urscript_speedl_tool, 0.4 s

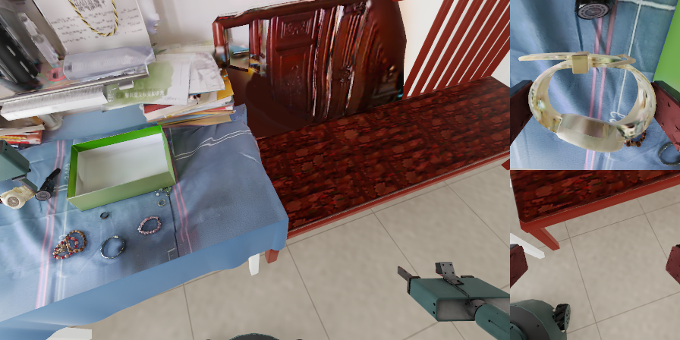R 408 623 143, -3 77 63, 100 2 2, 86. L -601 533 310, -1 100 0, 90 0 44, 65. Base. Camera 653, 0 81 58, 100 0 0

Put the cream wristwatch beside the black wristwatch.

speedl(in_tool([0.000, 0.000, 0.000, 0.00, 0.00, 0.00]), a=5) # right
rq_move(0) # right
speedl(in_tool([0.010, 0.012, 0.082, -0.03, 0.02, 0.00]), a=5) # left
rq_move(181) # left
set_base([0.000, 0.000, -0.002])
